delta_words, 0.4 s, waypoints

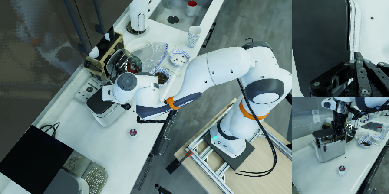R -138 901 425, -22 95 21, 71 30 -64, 0. Camera 1105, 0 89 46, 100 0 0

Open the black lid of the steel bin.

R left 5 up 25 ccw 1 tipleft 1
